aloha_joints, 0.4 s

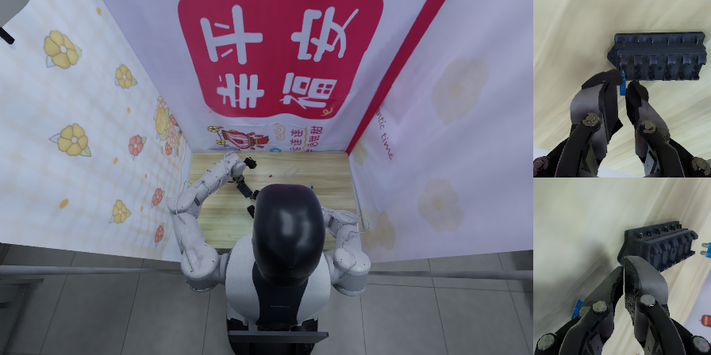R joints -38 -72 7 -79 -113 -29 9, 401 122 23, 27 67 -69, 56 47 68, 0. L joints 19 -60 -11 -69 22 -11 -77, 477 198 69, 1 -1 -100, -76 -65 0, 4. Camera -7 28 1303, 38 1 -92, 1 -100 -1
[0.332, -1.048, -0.194, -1.211, 0.392, -0.199, -1.342, 0.03, -0.665, -1.255, 0.129, -1.385, -1.966, -0.512, 0.164, 0.00]

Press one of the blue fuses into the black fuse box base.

[0.285, -1.046, -0.097, -1.202, 0.337, -0.182, -1.292, 0.00, -0.655, -1.296, 0.118, -1.313, -1.977, -0.494, 0.128, 0.00]
